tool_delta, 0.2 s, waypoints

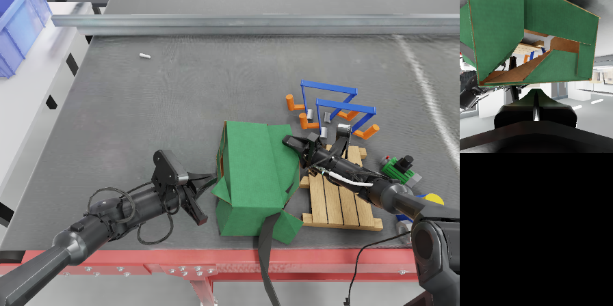R 145 599 444, -73 16 67, -23 -97 -3, 3. L -45 569 325, 79 30 54, -56 -1 83, 0. Camera 746, 0 82 57, 100 1 0

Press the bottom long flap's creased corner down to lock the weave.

R500500500500500500497 L514483508500502500500
